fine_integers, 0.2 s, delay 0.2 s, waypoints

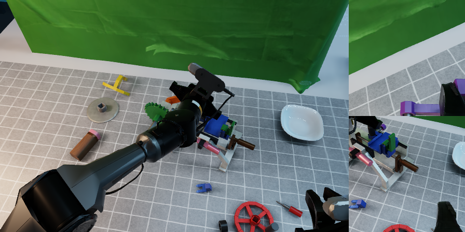R 261 -230 239, 84 16 -52, 24 -97 9, 21. L 555 -6 135, 87 -13 -48, -31 -90 -31, 16. Camera 93 -7 661, 57 9 -82, 16 -99 0
26066,-23030,23910,-26728,-3965,-15199,2059,55488,-623,13501,-25288,6636,-15409,1551

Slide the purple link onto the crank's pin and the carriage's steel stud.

26071,-23040,23915,-26762,-3977,-15105,2044,54343,-242,13513,-25341,6596,-15287,0
